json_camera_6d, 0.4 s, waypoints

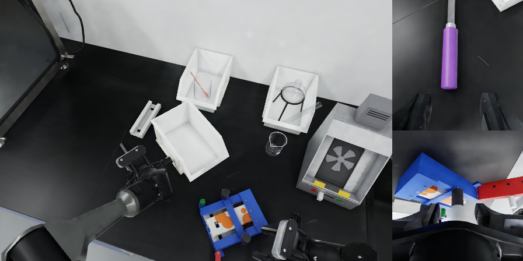R 164 277 642, -66 13 74, -40 77 -49, 48. L -161 127 796, -34 -1 94, 80 -53 28, 39. Camera 790, 1 -54 -84
{"right": {"position": [0.164, 0.277, 0.642], "rotation": [0.638, 0.619, 0.458, -0.399, 0.775, -0.491], "gripper": 0.048}, "left": {"position": [-0.161, 0.127, 0.796], "rotation": [-0.494, -0.850, -0.182, 0.802, -0.526, 0.282], "gripper": 0.039}}

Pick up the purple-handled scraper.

{"right": {"position": [0.164, 0.277, 0.642], "rotation": [0.638, 0.619, 0.458, -0.399, 0.774, -0.491], "gripper": 0.048}, "left": {"position": [-0.173, 0.122, 0.795], "rotation": [-0.460, -0.861, -0.218, 0.798, -0.508, 0.323], "gripper": 0.040}}
